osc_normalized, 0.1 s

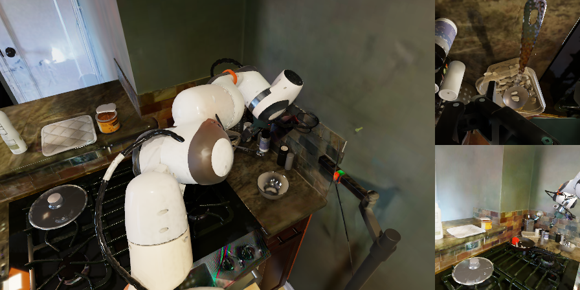R 488 -522 180, 38 12 -92, -28 96 1, 88. Camera -199 5 893, 66 -36 -66, -49 -87 -1

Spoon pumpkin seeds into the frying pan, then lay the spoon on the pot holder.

[0.006, 0.001, -0.016, 0.000, 0.000, 0.000, -1.00]
